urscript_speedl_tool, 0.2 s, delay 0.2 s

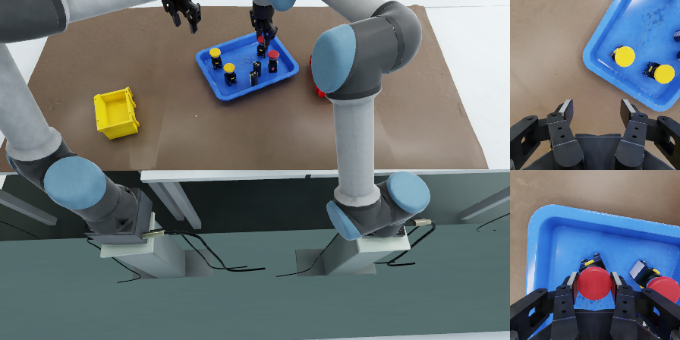R 28 783 931, 0 100 0, 59 0 -81, 37. L -225 659 848, 0 100 -1, 86 -1 -52, 56. Camera 865, 0 90 44, 100 0 0

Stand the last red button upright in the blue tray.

speedl(in_tool([0.000, 0.000, -0.040, 0.01, 0.01, 0.00]), a=5) # right
rq_move(87) # right
speedl(in_tool([0.000, 0.000, 0.000, 0.00, 0.00, 0.00]), a=5) # left
rq_move(87) # left
